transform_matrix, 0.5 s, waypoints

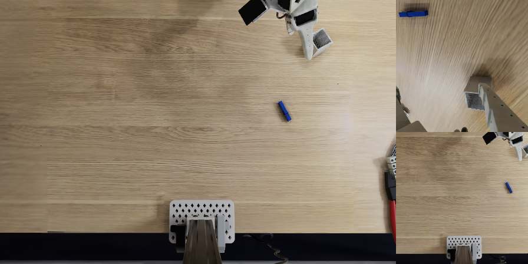R 173 172 109, 20 20 -96, -91 -32 -26, 66. Camera 462 4 648, -18 -2 -98, -4 100 -1
matrix: 0.358 -0.913 0.198 0.173 -0.926 -0.319 0.202 0.172 -0.121 -0.255 -0.959 0.109; gripper: 0.066

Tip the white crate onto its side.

matrix: 0.492 -0.869 0.060 0.140 -0.869 -0.485 0.099 0.225 -0.057 -0.101 -0.993 0.098; gripper: 0.062
